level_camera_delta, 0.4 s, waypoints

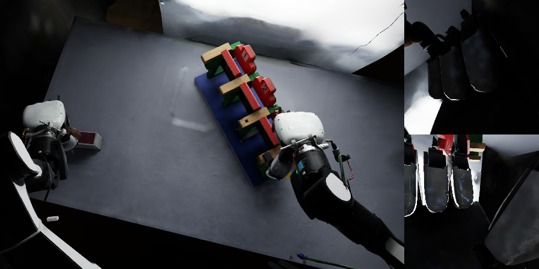R 171 764 155, -60 80 -2, -14 -13 -98, 87, tips 39 129 73, 44 13 81, 26 78 11, 41 75 -2, 54 74 -18. L -359 877 228, 47 86 18, -37 1 93, 28, tips 39 -98 75, 40 -43 78, 23 -72 15, 36 -75 1, 52 -72 -12. Camera 985, 0 97 24, 100 0 0

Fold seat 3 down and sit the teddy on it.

R524515493503507499506t500500500i500500500m500500500 L500500500500500500472
